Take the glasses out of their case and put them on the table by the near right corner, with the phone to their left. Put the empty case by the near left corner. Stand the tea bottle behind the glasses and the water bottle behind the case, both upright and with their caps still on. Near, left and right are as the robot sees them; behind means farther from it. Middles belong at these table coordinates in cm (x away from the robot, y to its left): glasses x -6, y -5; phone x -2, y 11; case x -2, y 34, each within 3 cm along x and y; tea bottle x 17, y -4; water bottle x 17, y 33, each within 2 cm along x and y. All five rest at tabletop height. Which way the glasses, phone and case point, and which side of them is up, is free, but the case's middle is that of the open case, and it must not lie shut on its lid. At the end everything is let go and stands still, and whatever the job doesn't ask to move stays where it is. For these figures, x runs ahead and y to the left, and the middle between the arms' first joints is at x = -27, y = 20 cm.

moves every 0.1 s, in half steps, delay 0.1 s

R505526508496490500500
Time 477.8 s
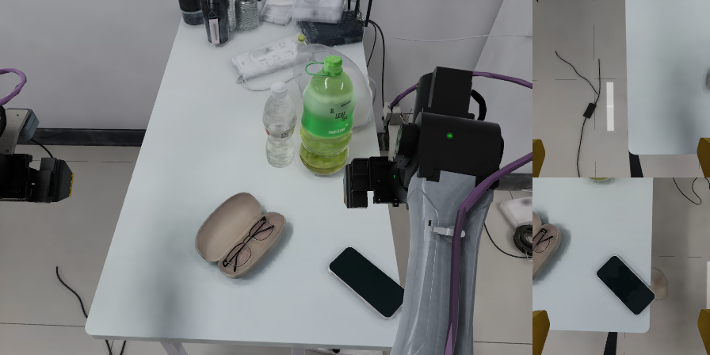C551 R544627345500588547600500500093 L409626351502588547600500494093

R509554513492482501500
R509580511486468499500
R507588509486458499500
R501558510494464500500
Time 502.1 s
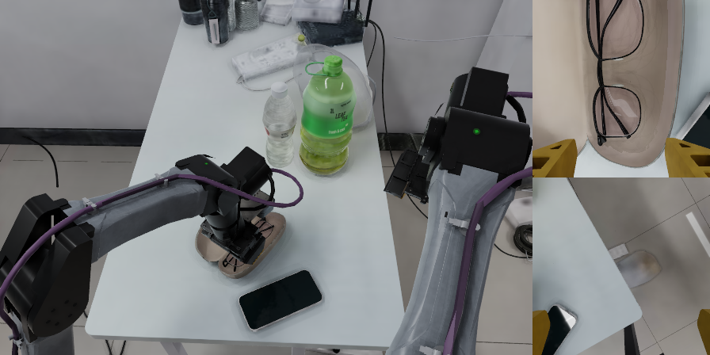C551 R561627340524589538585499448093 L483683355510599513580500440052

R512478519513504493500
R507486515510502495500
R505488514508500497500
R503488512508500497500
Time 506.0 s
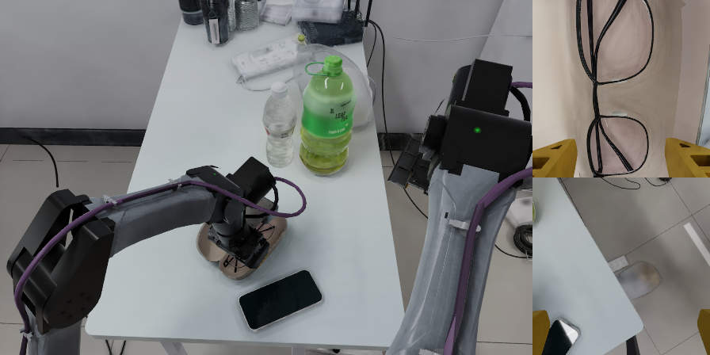C551 R563624343528586543584500446093 L485692357511598514580499440052

L493532491
L491528491
L493524493
L493522493
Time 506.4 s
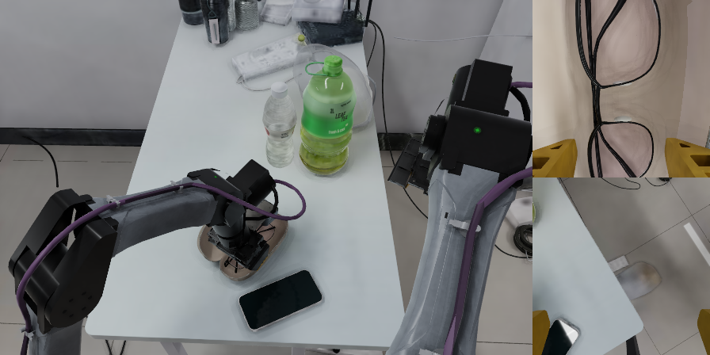C551 R563624343528586543584500446093 L485693356511598514580499440052

L493522493
L493522493
L493520493
L493520491
L493520493
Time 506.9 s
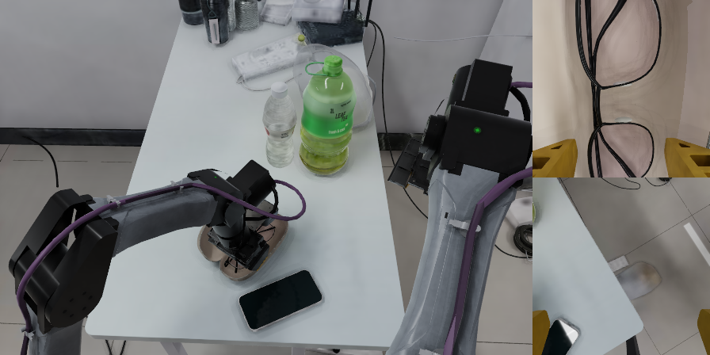C551 R563624343528586543584500446093 L485693356511598514580499440051

L491520493
L493520493
L491520493
L491520493
L493520493
L491518493
L487532487494500504495
L480544480493500507495
L478542480493500507494
L478540480491500509494
L478538478489500509494
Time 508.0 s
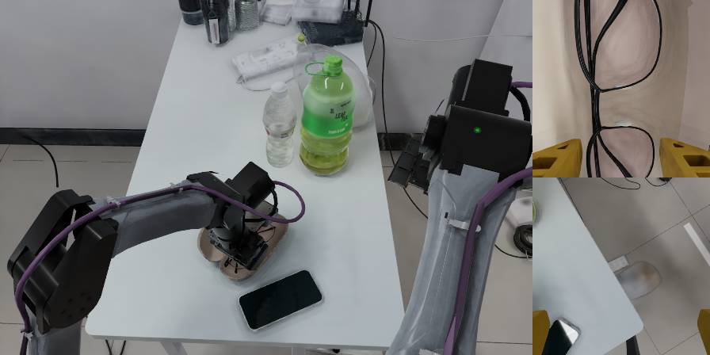C551 R563624343528586543584500446093 L485694357512598515580499440044

L478538478489500511494
L480510482491500509494
L483484483494500504494
L482484481492500505494
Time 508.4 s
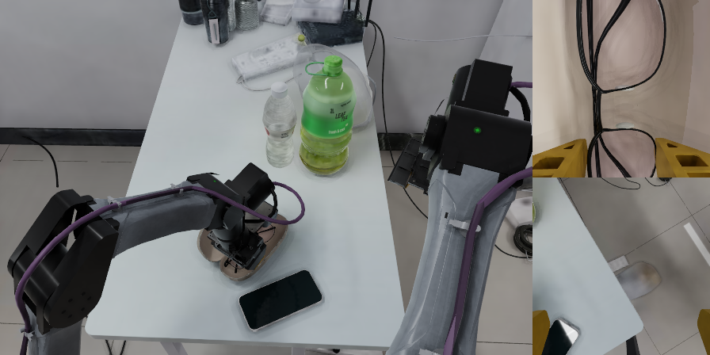C551 R563624343528586543584500446093 L485695357512598515580500440038

L480486482493500507495
L478470478491500507507
L476454474491500509500
L476430474491500509500
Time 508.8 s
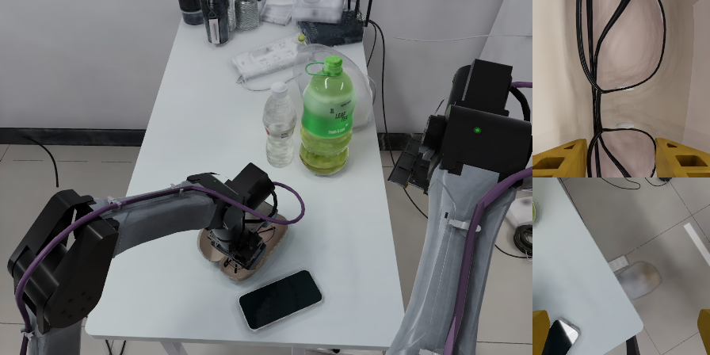C551 R563624343528586543584500446093 L484694356510599514580500440038

L480408480492500505500
L489390489500500500500
L496380496505500494500
L496400496505500494500
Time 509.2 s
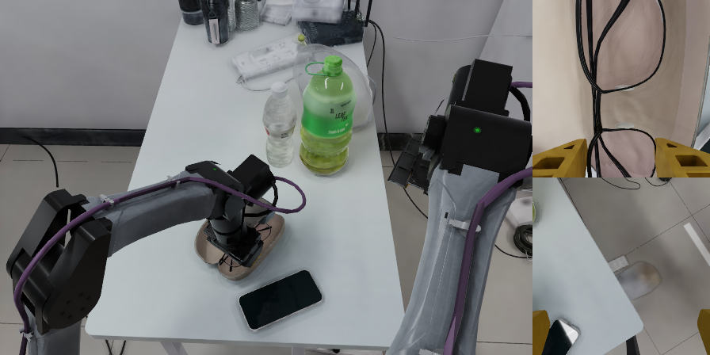C551 R563624343528586543584500446093 L483688355507599511580501440038

L494424495504500496500
L494456495
L496470496
L500474502
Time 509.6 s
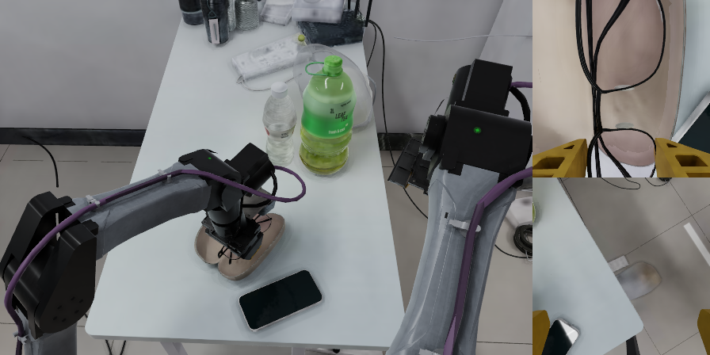C551 R563624343528586543584500446093 L483682355508599511580500440038

L502480504
L504484506
L505490508
L504490506
L504490506
L504490506
L504490506
L504488506
L504488506
L504488506
L504488506
L504488506
L504488506
L502490504
L502492502
L500496500
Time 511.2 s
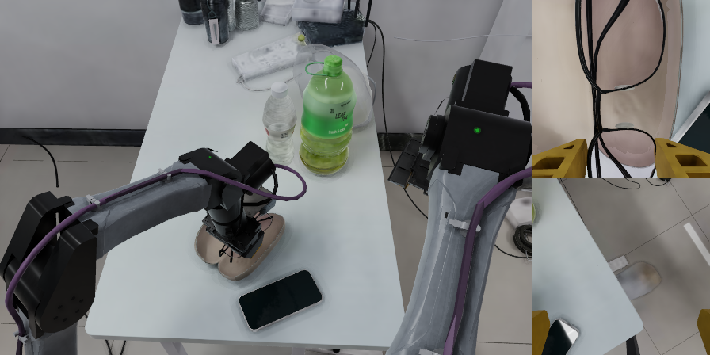C551 R563624343528586543584500446093 L484682356509599512580500440038

L500496500
L500496500
L500496500
L500496500
L500496500
L500496500
L500496500
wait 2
R497472486508498495500 L508492481498502502500
R496446474513496491500 L519490462494504504500
R493424464519496488500 L524488450493504507500
R497404462525494486500 L537488439493504507500
R497402462525494484500 L545492434495502508500
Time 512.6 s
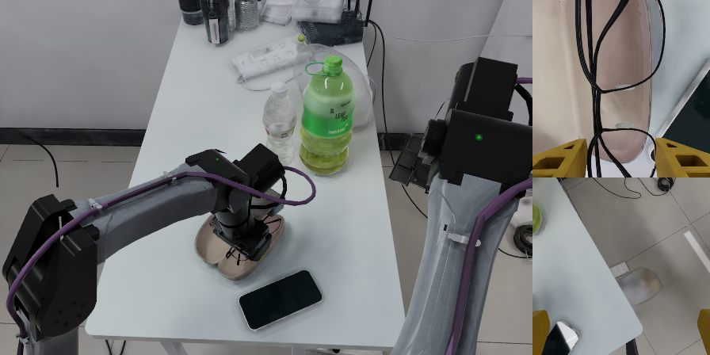C551 R562616341531580551585501447093 L490679351510599512578500437038

R499416464519494486500 L545496438495502508500
R500458480506494496500 L549502440497502508500
R504494496494494502500 L547508442495500510500
R502518506488494505500 L542510446495500512500
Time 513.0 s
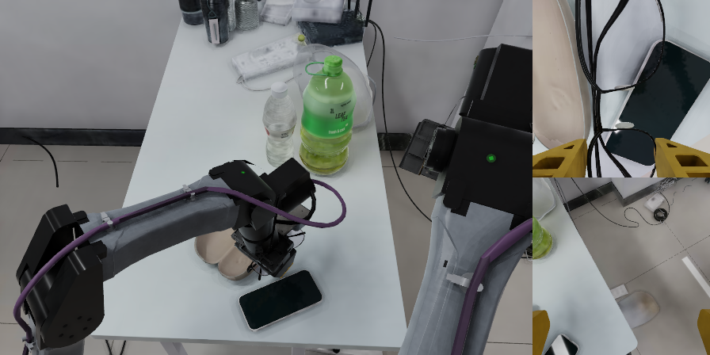C551 R563606338536573558585499447093 L501676341512599511575498433038

R501518508489496507500 L544510448497500512500
R498512504493496507500 L544510448499502512500
R496506498494496504500 L540510450499500514500
R494502497496496504500 L544514452499502514500
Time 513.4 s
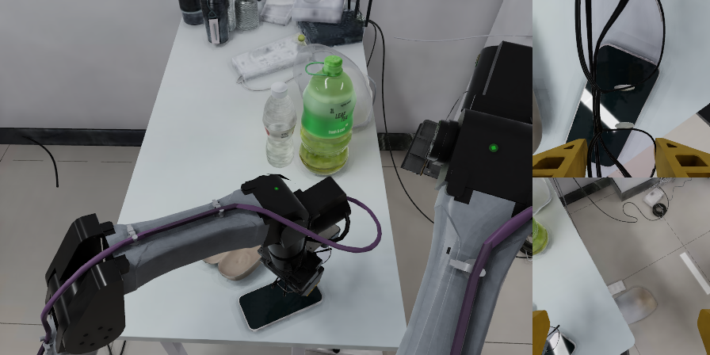C551 R564608339535575556585498448093 L511676334512599509572497431038

R494502497496496504500 L546518454501502514500
R494502497496496504500 L543522456501502512500
R494502497496496504500 L545530464503500508500
R496502496496496504500 L550538472504500504500
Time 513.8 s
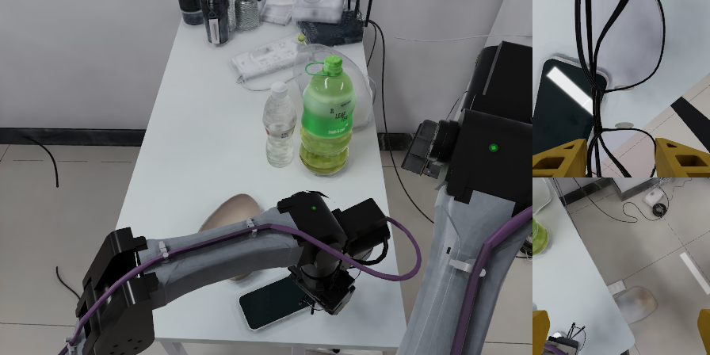C551 R564608339535576555585498448093 L524676325513599508569497428038

R496500498 L558542479508500499500
L547538488508500499500
L529558492506498501500
L516568499506498503500
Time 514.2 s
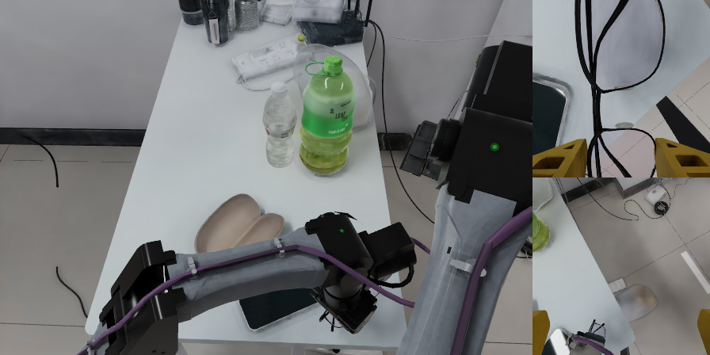C551 R563608339534576555586499449093 L531681320514599508567496426038

L506580501506496505500
L498578500505498510500
L492576499505498510500
L492566501505498508500
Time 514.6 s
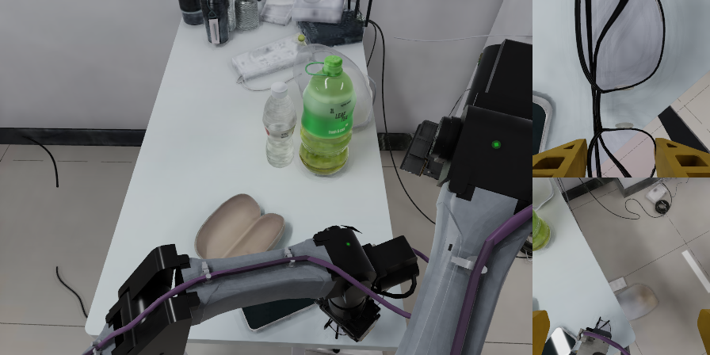C551 R563608339533577555586499449093 L532688320514599508568497426038

L488560503505498508500
L492548503505498508500
L492542505504498506500
L486544501505498510500
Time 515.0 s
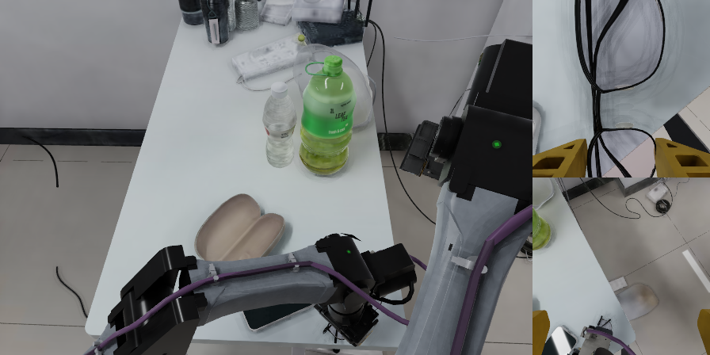C551 R563608339533577555586499449093 L532692320514599508568497426038

L482548500503498510500
L480546500503498512500
L486538501505498510500
L494528504504498506500
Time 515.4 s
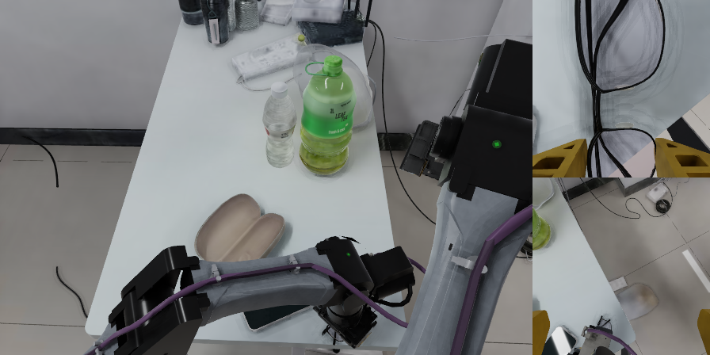C551 R563608339533577555586499449093 L532694320513599508568497426038

L499522506506498503500
L500520506506498503500
L499520506506498503500
L499520506506498503500
L499520506506498503500
L498520504504498504500
L496520504504498506500
L496520504504498506500
L496520504504498506500
L496520504504498504500
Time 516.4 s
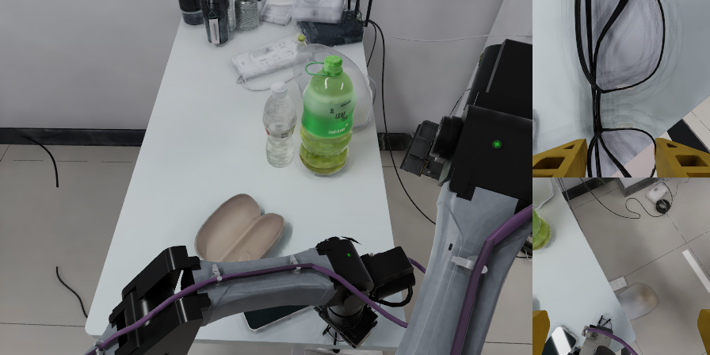C551 R563608339533577555586499449093 L532694320513599508568497427038

L496518504506498503500
L498516504504498504500
L498516504504500504500
L496516502
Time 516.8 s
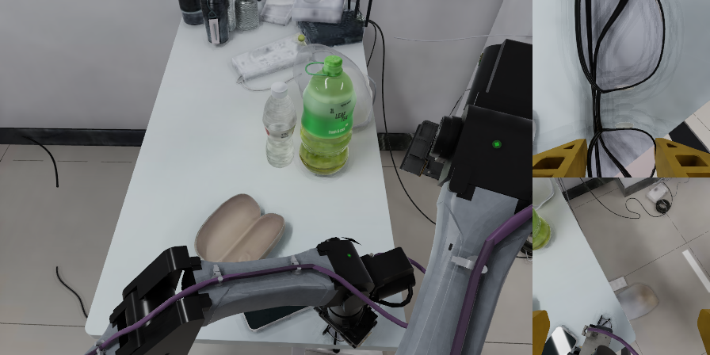C551 R563608339533577555586499449093 L532694320513599509568498427038

L496514502
L498514502
L498514502
L498514504
L498514502
L498514502
L498514502
L498514502
L498514502
L498514502
R518492497509490493500 L490528501504500506500
R538484493519480486500 L484540497503500508500
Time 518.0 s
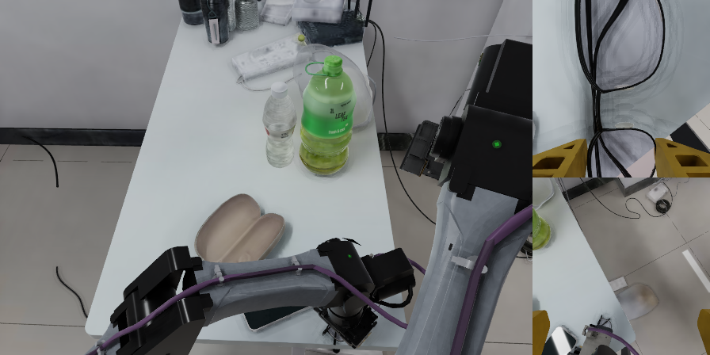C551 R564608338533577555586499450093 L532695320512599509568498427038

R546486492521472486500 L482538498501500508520
R534486497519464486500 L482532498499500508520
R519484508517462489500 L484524499499498506512
R511492515513464491500 L486520499500498506500
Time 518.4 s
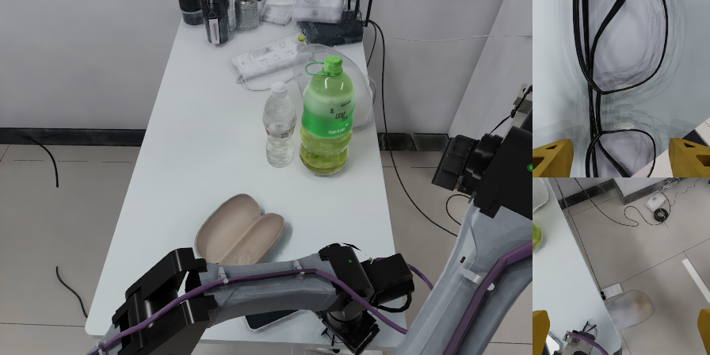C551 R573608334532573560589499454093 L532697320511599510568499427057

R493504511506472498500 L482490498
R482516505498480504500 L478462496
R482518505498486504500 L476432496
R486518503497492506500 L478402496
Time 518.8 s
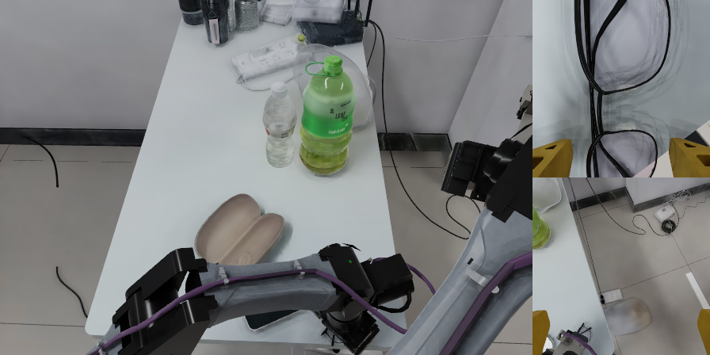C551 R573607334527571565593498463093 L531697320510599510568500427057

R488518503497494506500 L482404496
R488516501497494506500 L470398502
R488516501497494506500 L454394506
R488516501499494506500 L455394510500496502500
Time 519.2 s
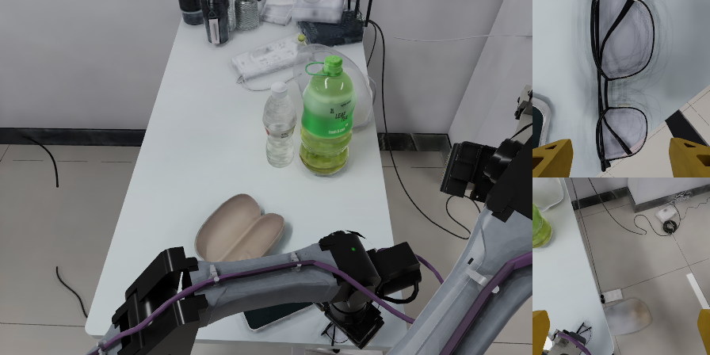C551 R573608334527571565593498464093 L531688320509599510568501427057

R490516501499496506500 L438404525500494502495
R490516501499496506500 L419420545498492502495
R490516501499496506500 L408438556498490504494
R490516501499496506500 L401450560497490506494
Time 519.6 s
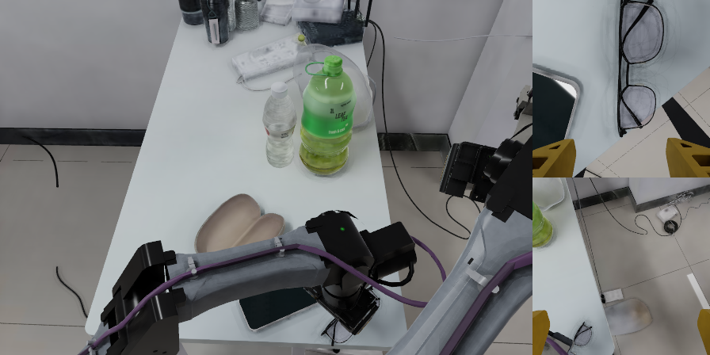C551 R573608334526571565593498464093 L525678325510599511571500430052

R490516501496496504500 L404456554497492506494
R492516501496496504500 L411456546496494504494
R492516501496496504500 L411454546498494502494
R492516501496496504500 L412454548498494500494
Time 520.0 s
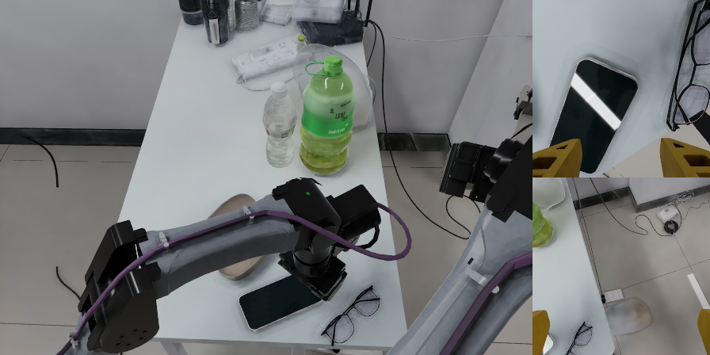C551 R573608334526571565593498465093 L516675335508599511575501434044

R492516501497496506500 L414456547498494500495
R492516501497496506500 L424466556500494496494
R492516501499498506500 L437476559501496492494
R492514501499498506500 L447482557503498490500
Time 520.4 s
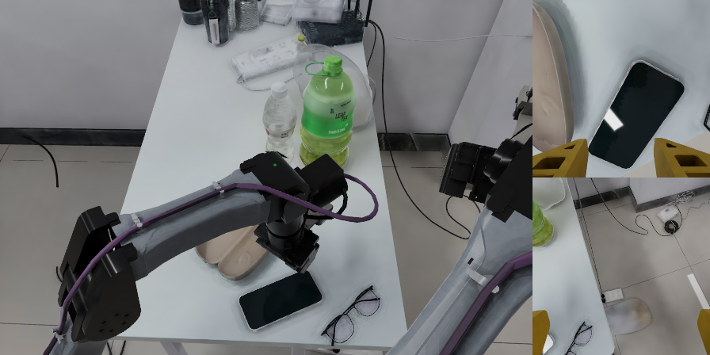C551 R573608334526571565594498465093 L504673346506599512579502439035

R492514501 L464480545505498488500
R492510501 L478486530505500488500
R492510501 L485492517503502490500
R492510501 L487498511501502490500
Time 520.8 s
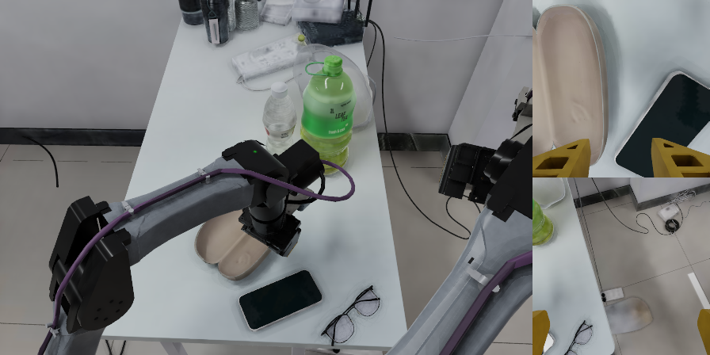C551 R573608334526572565594498465093 L500676353507599514581503441034

R492510501 L485498511501502490500
R494506500 L487494511501502492500
R494502500 L487490507501502492500
R496498500 L488488505501502492500
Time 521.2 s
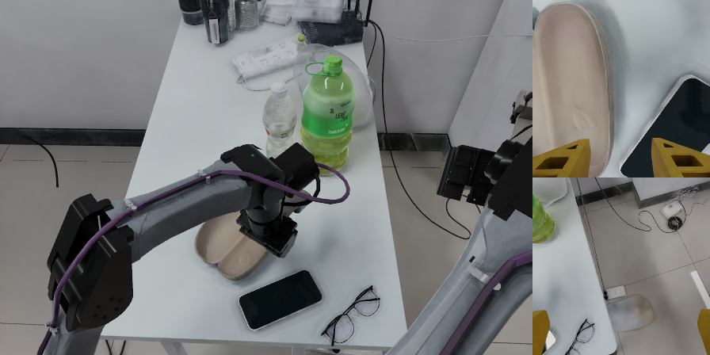C551 R572610335524573565594500466093 L499678354507599513581502441034

L484494503498500494500
L482494503
L482492503498500496500
L486492499
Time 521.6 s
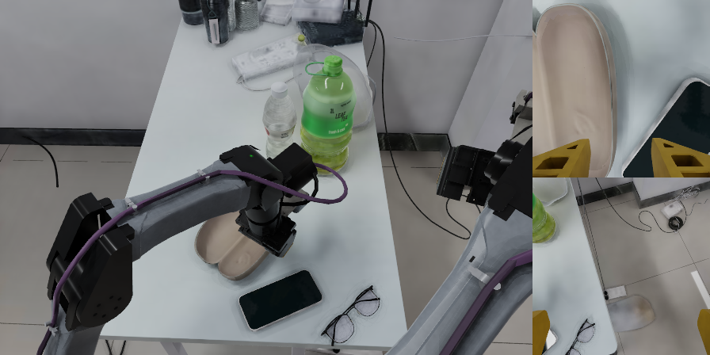C551 R572610335524573565594500466093 L498680355507599513581502441034

L488490497
L488490497
L488490497
L488490497
L488490497
L490488499
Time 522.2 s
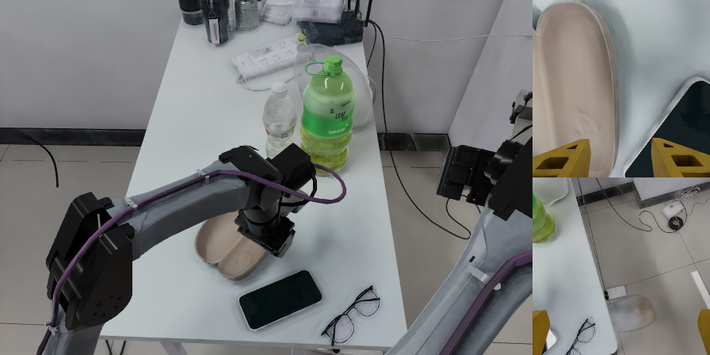C551 R572610335523572565594500466093 L497681355507599512581502441034

L494482500
L500480500
L500484498
L500486498
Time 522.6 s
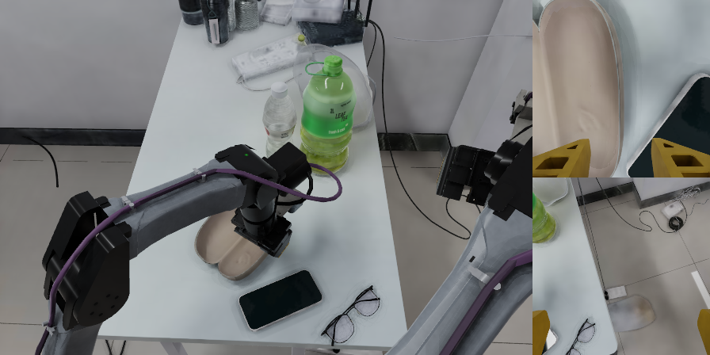C551 R572610335523572565594500466093 L497680355507599512581501441034

L500488498
L500488500
L500488500
L500486500
L500486500
L500486500
L500488500
L500488500
L500488500
L500490500
L500492500
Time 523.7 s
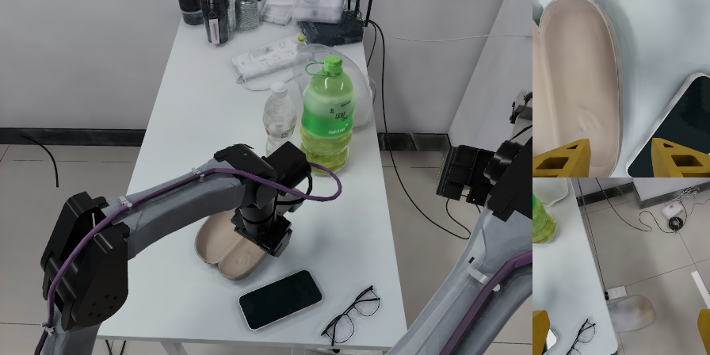C551 R572610335524572565594500466093 L497679355508599512581501441034

L500492500
L500492500
L500492500
L500492500
L500492500
L500496500
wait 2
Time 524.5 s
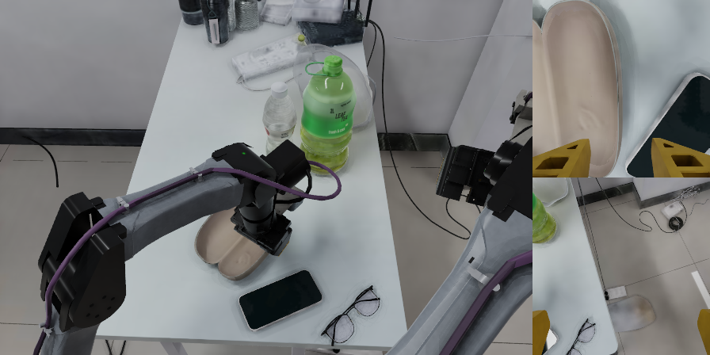C551 R572610335524572565594500466093 L497678355509599512581500441034

hold
L502530506
L507560511498496502500
L511584517
L513572517
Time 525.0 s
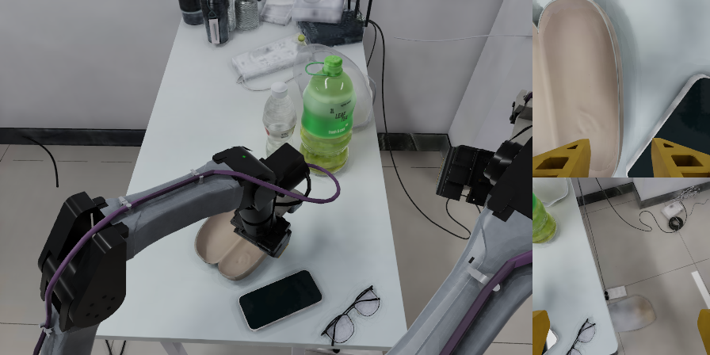C551 R572610335524572565594500466093 L497681355510599513581500441034

L509586513496496504500
L504596506495496506500
L498600500493496507495
L496600498493496507495
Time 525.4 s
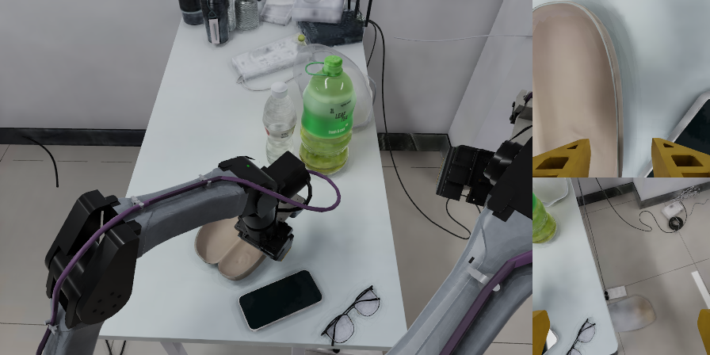C551 R572610335524572565594500466093 L498690356510599513581500441032

L494580497493496507490
L496560496493496507490
L498544498495496506490
L498540496495496506490
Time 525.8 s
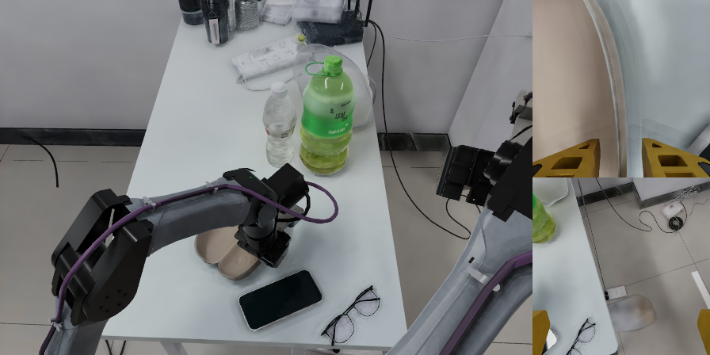C551 R572610335524572565594500466093 L497694356509599512581500441019

L498514498496496504491
L502486500498496502493
L498488498496496504495
L498488496496496504495
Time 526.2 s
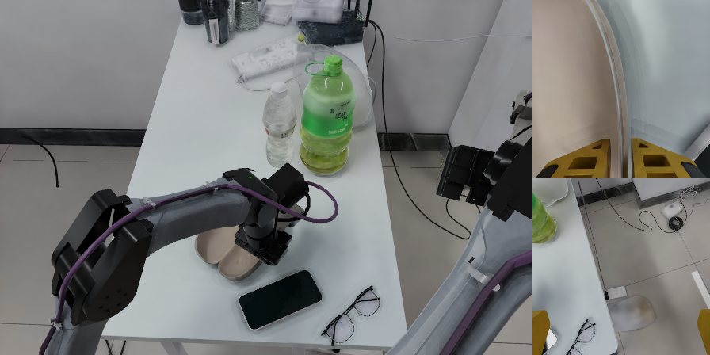C551 R572610335524572565594500466093 L497694356509599513581500441007

L496472494496498504495
L493454493496498504495
L493432491496498504495
L491414491496498504505
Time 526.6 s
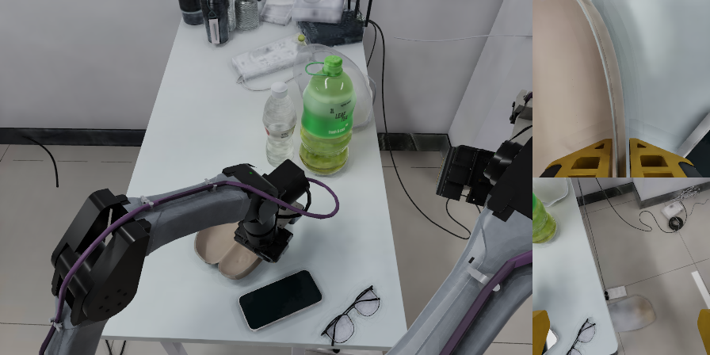C551 R572610335524572565594500466093 L497691356508599511581500441006

L498398498502496500500
L502392502504496498500
L498428498
L496466494
